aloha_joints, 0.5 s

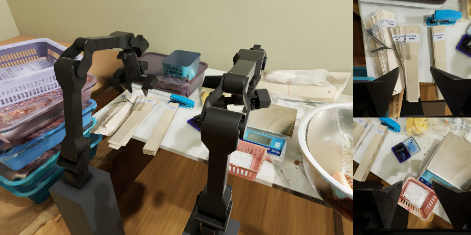R joints 0 86 77 -60 -12 -27, 340 -193 184, 37 21 -91, 49 -87 0, 64. L joints -2 106 93 -66 -1 -2, 391 222 137, 20 1 -98, 0 -100 -1, 69. Camera -359 -303 654, 73 34 -59, 41 -91 -1
[-0.032, 1.845, 1.622, -1.146, -0.017, -0.030, 0.80, 0.006, 1.494, 1.352, -1.040, -0.211, -0.471, 0.74]

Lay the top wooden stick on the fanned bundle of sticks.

[-0.032, 1.757, 1.578, -1.129, -0.008, -0.032, 0.82, 0.006, 1.494, 1.352, -1.040, -0.211, -0.471, 0.74]
